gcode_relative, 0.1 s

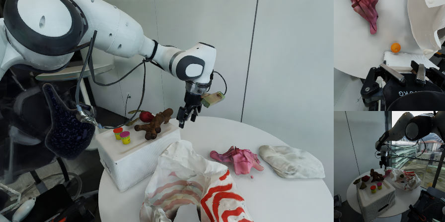R 693 40 222, -12 19 -97, -99 -7 11, 88. Camera 194 -377 605, 61 67 -43, 71 -70 -8

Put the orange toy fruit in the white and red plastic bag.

G91 G1 X-0.7 Y-0.4 Z0.1 A0.0 B0.0 C0.0 S87.8
